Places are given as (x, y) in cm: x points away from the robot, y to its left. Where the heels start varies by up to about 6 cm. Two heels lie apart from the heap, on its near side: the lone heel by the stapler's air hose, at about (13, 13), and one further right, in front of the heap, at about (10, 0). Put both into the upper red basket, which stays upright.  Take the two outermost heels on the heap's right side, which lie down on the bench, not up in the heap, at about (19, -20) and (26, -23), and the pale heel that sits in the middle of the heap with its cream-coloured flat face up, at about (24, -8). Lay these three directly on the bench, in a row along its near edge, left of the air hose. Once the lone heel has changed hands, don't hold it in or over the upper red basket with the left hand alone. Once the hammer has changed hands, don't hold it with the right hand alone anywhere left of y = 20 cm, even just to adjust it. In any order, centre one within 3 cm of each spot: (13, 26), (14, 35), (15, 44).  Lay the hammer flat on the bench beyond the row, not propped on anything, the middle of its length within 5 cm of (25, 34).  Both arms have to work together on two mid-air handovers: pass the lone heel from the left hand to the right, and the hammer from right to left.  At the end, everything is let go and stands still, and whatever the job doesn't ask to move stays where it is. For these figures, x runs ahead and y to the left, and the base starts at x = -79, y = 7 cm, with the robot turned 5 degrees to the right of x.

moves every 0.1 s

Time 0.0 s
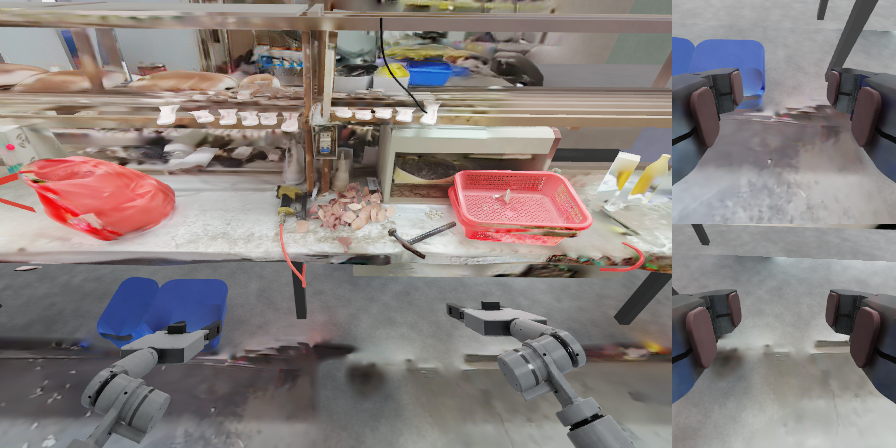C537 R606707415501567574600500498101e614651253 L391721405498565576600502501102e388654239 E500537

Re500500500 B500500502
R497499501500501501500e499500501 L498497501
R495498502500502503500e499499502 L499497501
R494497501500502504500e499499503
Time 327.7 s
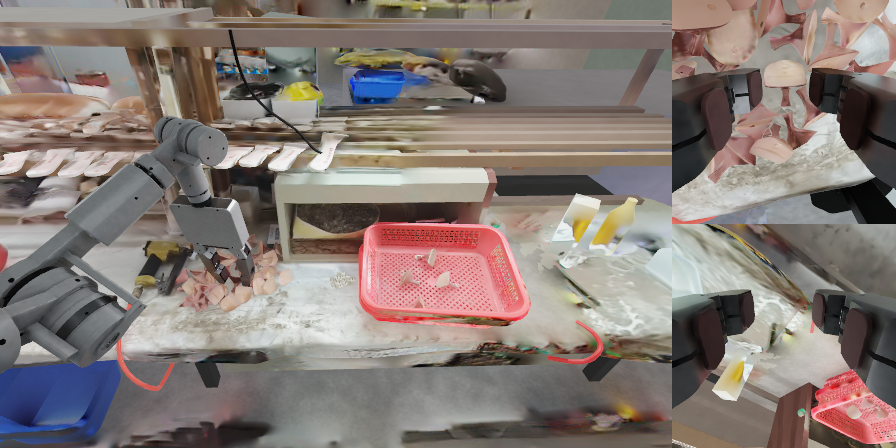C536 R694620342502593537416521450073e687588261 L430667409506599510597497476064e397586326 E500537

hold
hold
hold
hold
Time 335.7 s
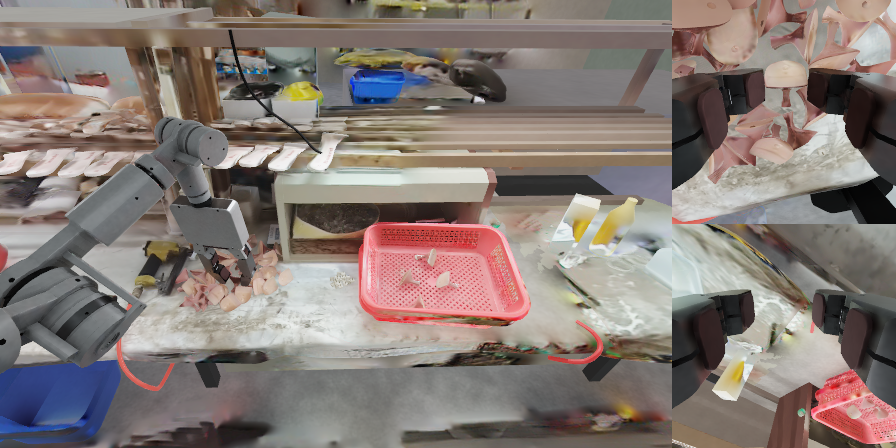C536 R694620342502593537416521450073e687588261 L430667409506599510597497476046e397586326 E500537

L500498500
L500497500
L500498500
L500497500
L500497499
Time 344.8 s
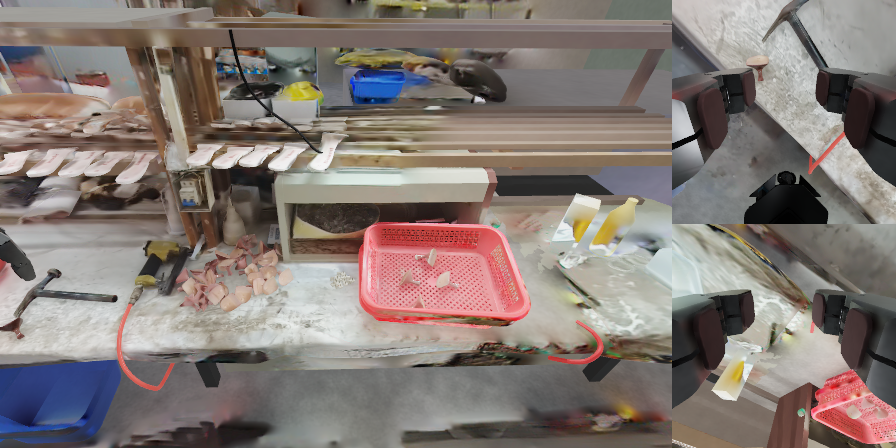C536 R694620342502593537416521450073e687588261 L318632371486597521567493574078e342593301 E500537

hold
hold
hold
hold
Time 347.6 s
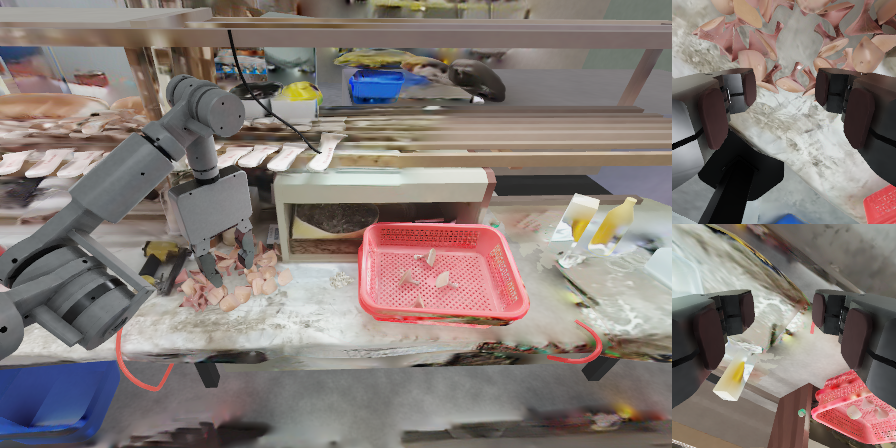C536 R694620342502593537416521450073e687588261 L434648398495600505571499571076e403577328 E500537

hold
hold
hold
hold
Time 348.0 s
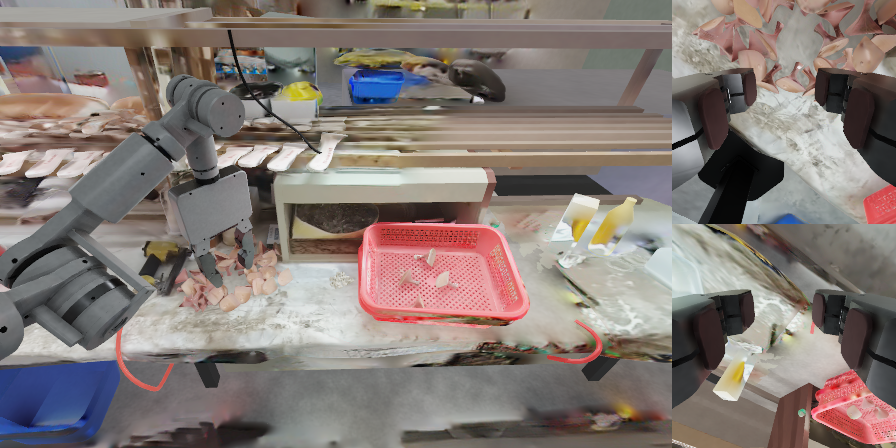C536 R694620342502593537416521450073e687588261 L434648398495600505571499571077e403577328 E500537

hold
hold
hold
hold
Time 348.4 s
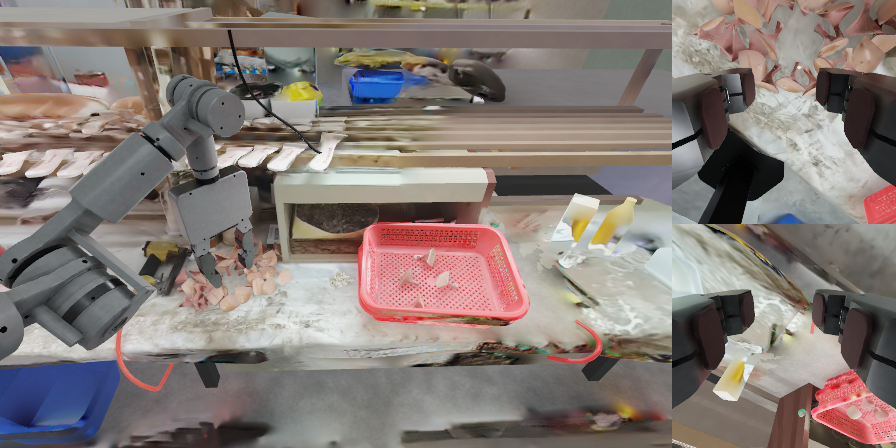C536 R694620342502593537416521450073e687588261 L433648398495600505571499571078e403577328 E500537

hold
hold
hold
hold
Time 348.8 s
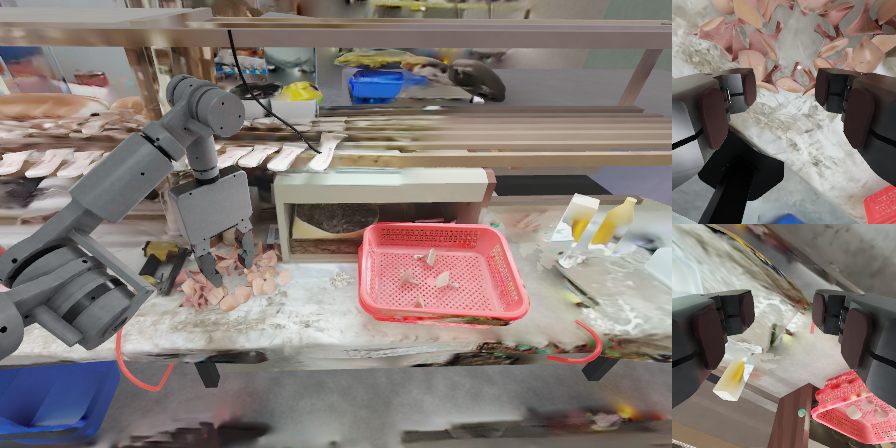C536 R694620342502593537416521450073e687588261 L433648398495600505571499571076e403577328 E500537

hold
hold
hold
hold
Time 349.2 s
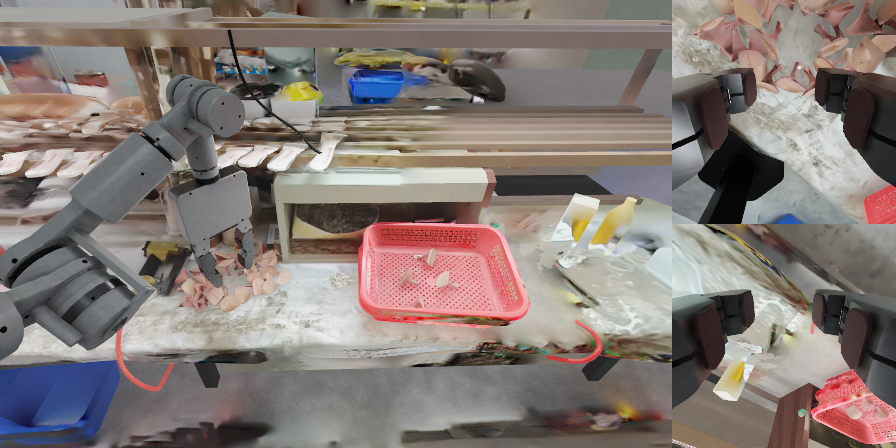C536 R694620342502593537416521450073e687588261 L433648398495600505571499571077e403577328 E500537

hold
hold
L520505499501500502500e513499500
L561513497503499505500e541493498
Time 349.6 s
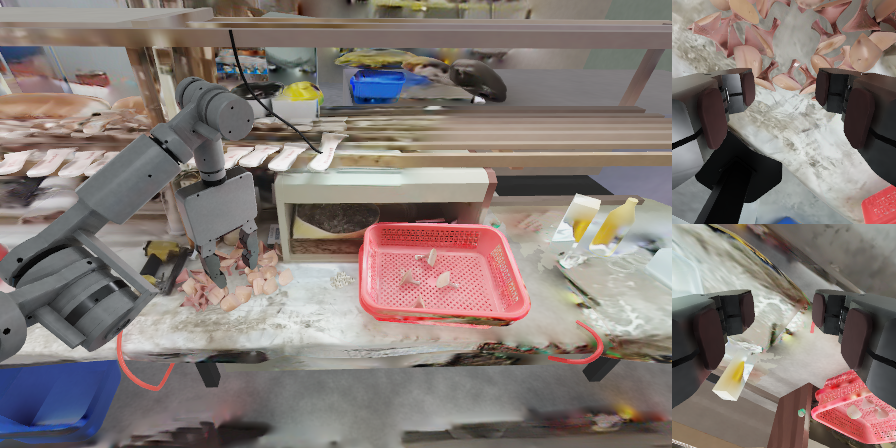C536 R694620342502593537416521450073e687588261 L440650398493600507570500572077e407576328 E500537

L590517493505499507500e562488493
L573513492505500506500e552489492
L532504495503501502500e523495495
L506500499
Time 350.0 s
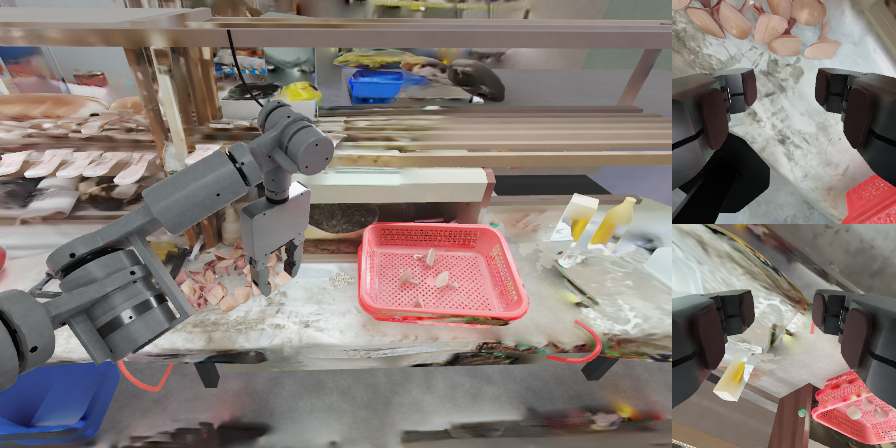C536 R694620342502593537416521450073e687588261 L463653396487598512570500572077e423573326 E500537

hold
hold
hold
hold
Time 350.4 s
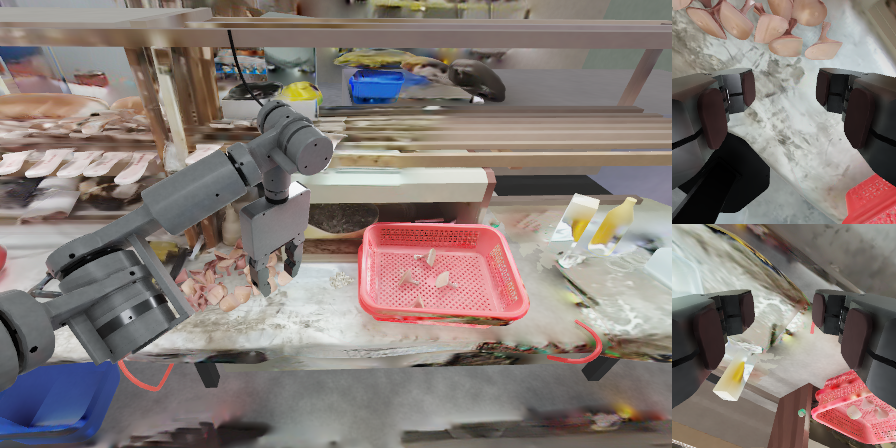C536 R694620342502593537416521450073e687588261 L463653396488598512570500572078e423573326 E500537

hold
hold
hold
hold
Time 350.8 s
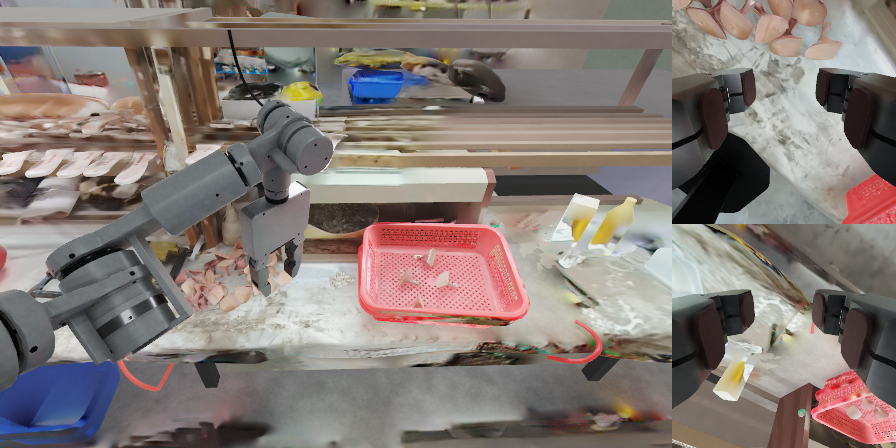C536 R694620342502593537416521450073e687588261 L463653396488598512570500572077e423573326 E500537

hold
hold
hold
hold
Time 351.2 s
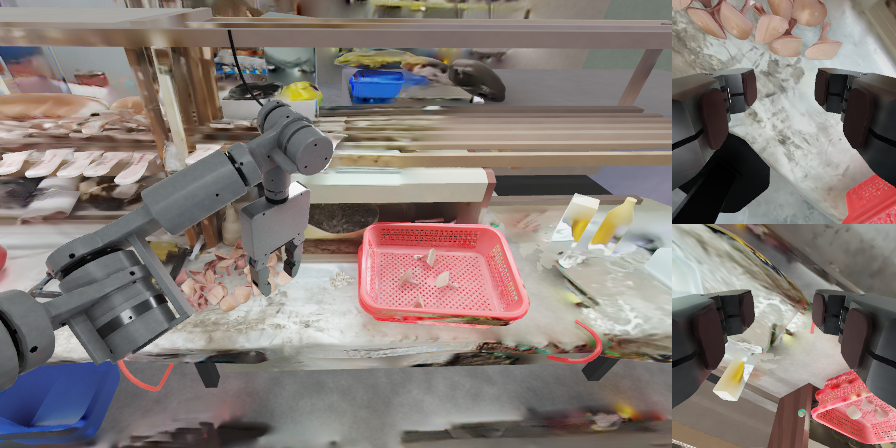C536 R694620342502593537416521450073e687588261 L463653396488598512570500572077e423573326 E500537

hold
hold
hold
hold
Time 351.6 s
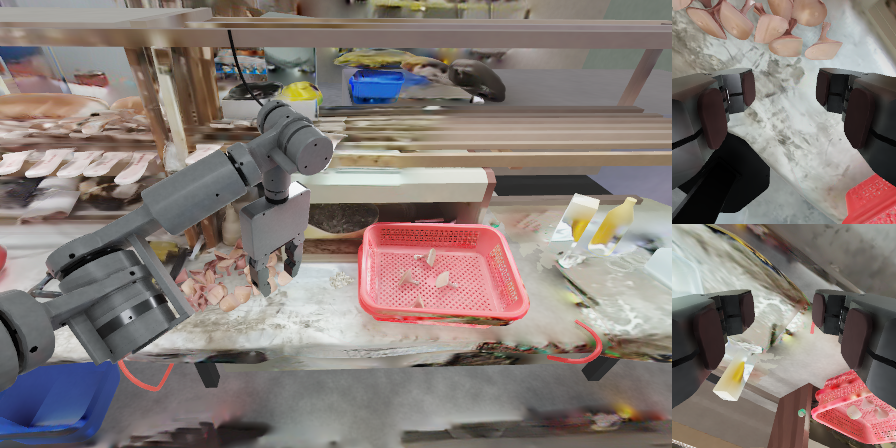C536 R694620342502593537416521450073e687588261 L463653396488598512570500572078e423573326 E500537

hold
hold
hold
hold
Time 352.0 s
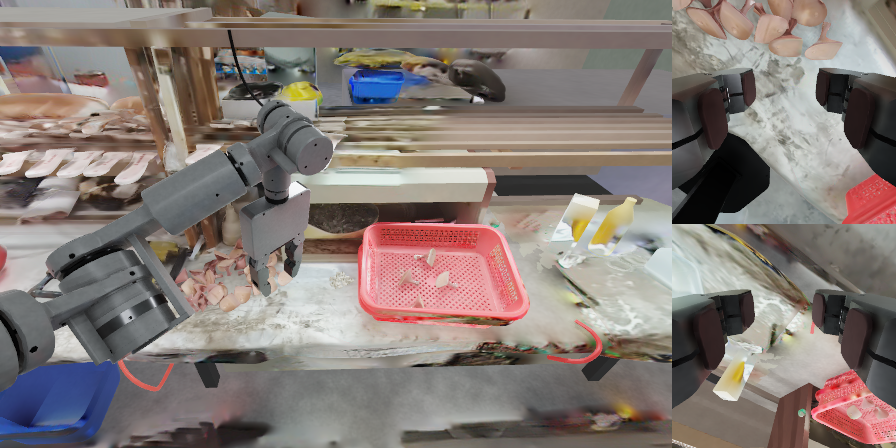C536 R694620342502593537416521450073e687588261 L463653396488598512570500572077e423573326 E500537

hold
hold
hold
hold
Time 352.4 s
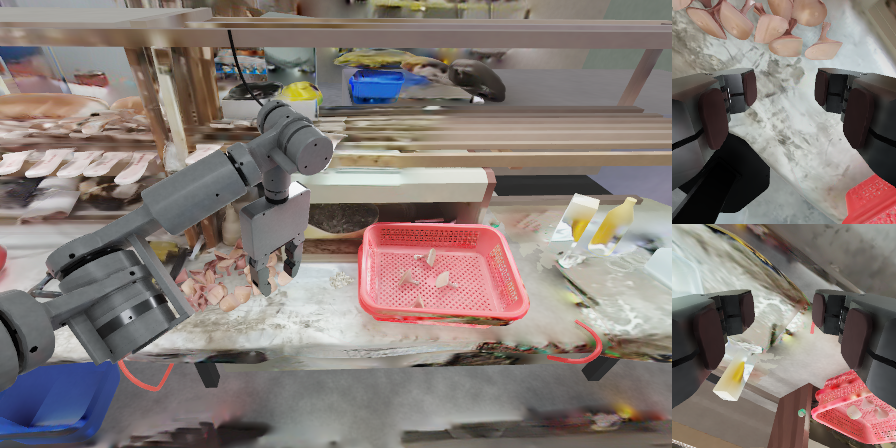C536 R694620342502593537416521450073e687588261 L463653396488598512570500572077e423573326 E500537

hold
hold
hold
hold
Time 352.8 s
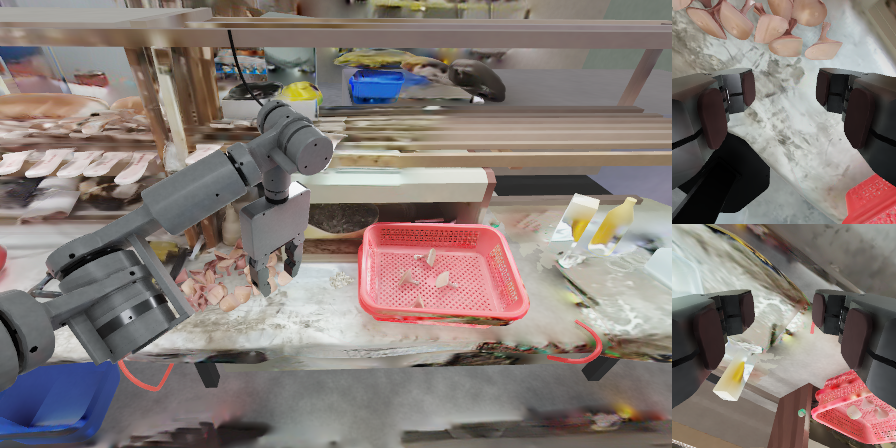C536 R694620342502593537416521450073e687588261 L463653396488598512570500572078e423573326 E500537

hold
hold
hold
hold
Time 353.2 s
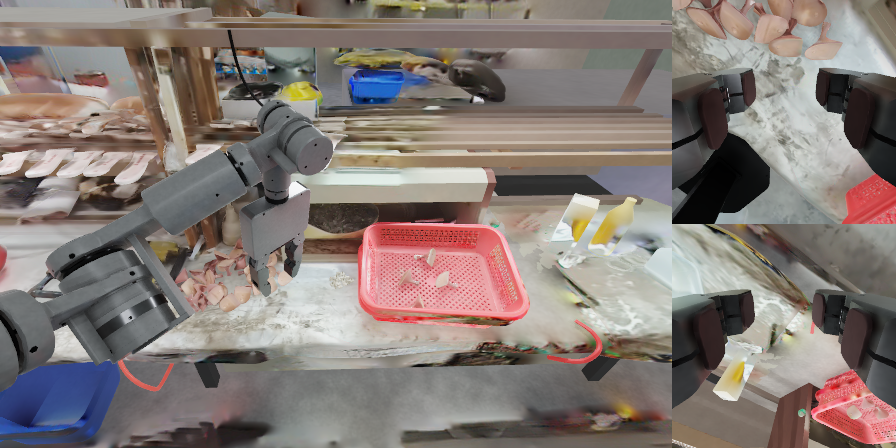C536 R694620342502593537416521450073e687588261 L463653396488598512570500572077e423573326 E500537

hold
hold
hold
hold
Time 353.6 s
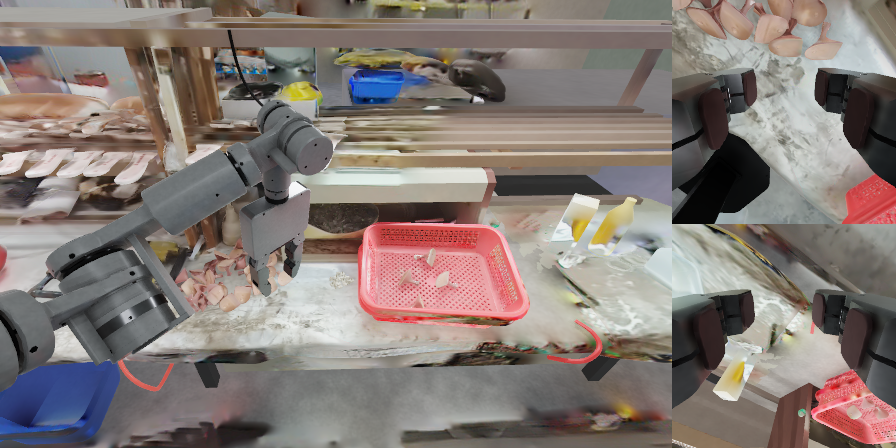C536 R694620342502593537416521450073e687588261 L463653396488598512570500572077e423573326 E500537

hold
hold
hold
hold
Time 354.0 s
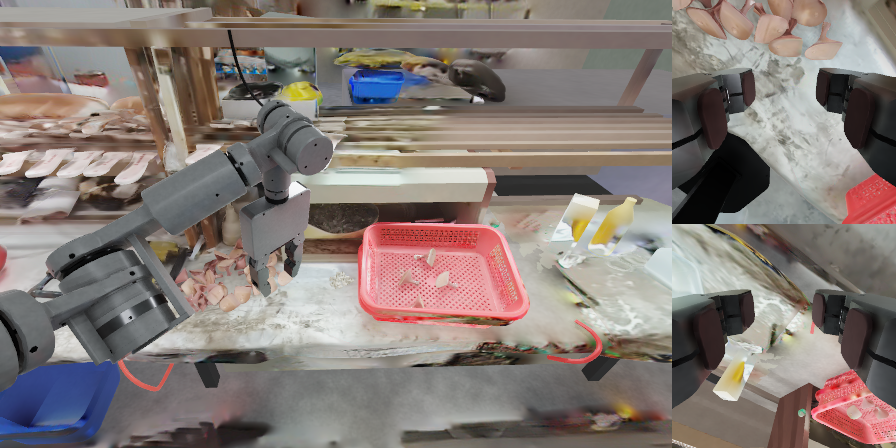C536 R694620342502593537416521450073e687588261 L463653396488598512570500572078e423573326 E500537

hold
hold
hold
hold
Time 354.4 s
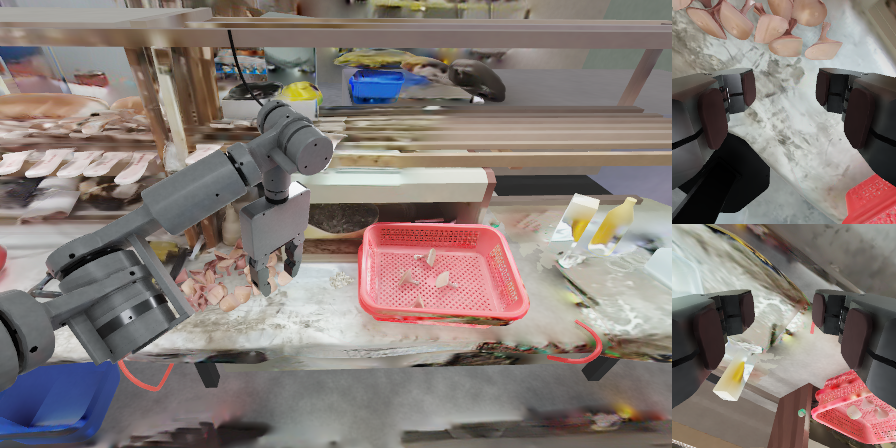C536 R694620342502593537416521450073e687588261 L463653396488598512570500572077e423573326 E500537

hold
hold
hold
hold
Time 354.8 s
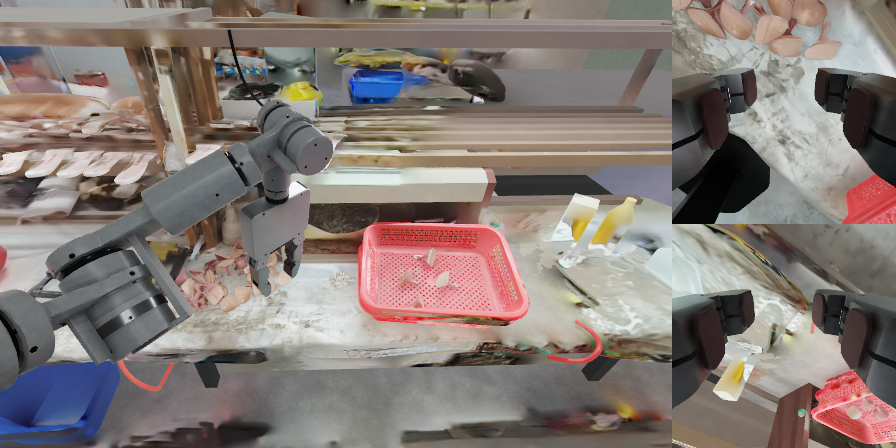C536 R694620342502593537416521450073e687588261 L463653396488598512570500572077e423573326 E500537

hold
hold
hold
hold
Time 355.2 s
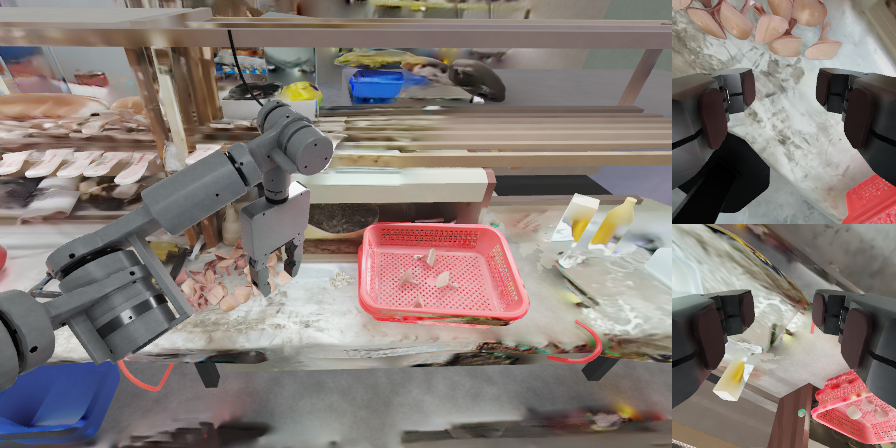C536 R694620342502593537416521450073e687588261 L463653396488598512570500572078e423573326 E500537

hold
hold
hold
hold
